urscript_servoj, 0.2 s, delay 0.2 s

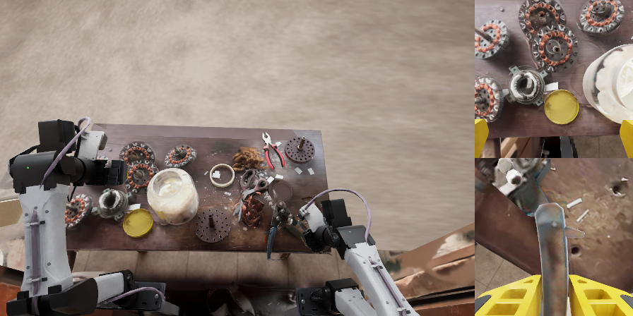R joints 10 55 32 -48 -9 -21, 187 -249 82, 29 21 -93, 54 -84 -2, 17. L joints 12 76 97 -84 6 11, 270 349 318, 46 0 -89, -1 -100 -1, 94. Camera -82 -17 987, 52 1 -85, 3 -100 1
servoj([0.1745, 0.9568, 0.5616, -0.8444, -0.1497, -0.3624]) # right
rq_move(209) # right
servoj([0.2041, 1.3262, 1.6937, -1.4681, 0.0986, 0.1909]) # left
rq_move(0) # left

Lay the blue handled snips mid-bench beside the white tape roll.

servoj([0.1738, 0.9397, 0.5790, -0.8330, -0.1634, -0.3713]) # right
rq_move(255) # right
